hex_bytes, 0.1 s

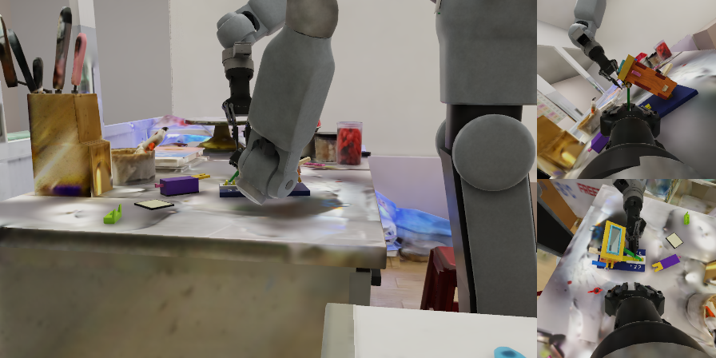R -64 141 1240, 5 96 -28, -98 0 -18, 19. L -57 175 1135, -19 13 97, 76 65 7, 8. Camera 236, 0 18 98, 100 0 0

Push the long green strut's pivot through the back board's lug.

7D67F17F880F7C4746B887FB8088027F07F2806CB1
